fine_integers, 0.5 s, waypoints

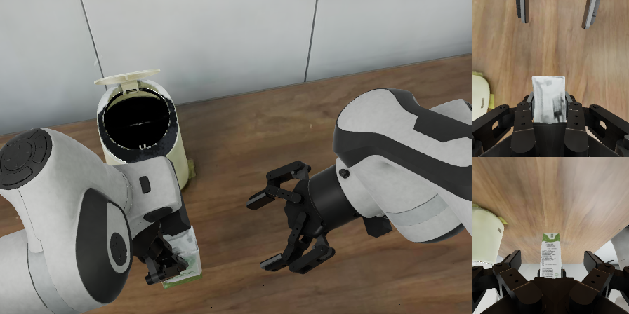R 361 -101 147, 2 77 -63, -100 1 -1, 85. L 362 21 153, 2 -37 -93, -100 -7 1, 36. Camera 5 10 1006, 49 -11 -87, -21 -98 0
36136,-10093,14654,-16816,17005,7883,8493,36223,2061,15348,20855,-19426,3915,3553

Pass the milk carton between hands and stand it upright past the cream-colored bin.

34992,-19023,18121,-16890,17041,7942,8500,36635,16499,14076,23614,-16552,4580,3583
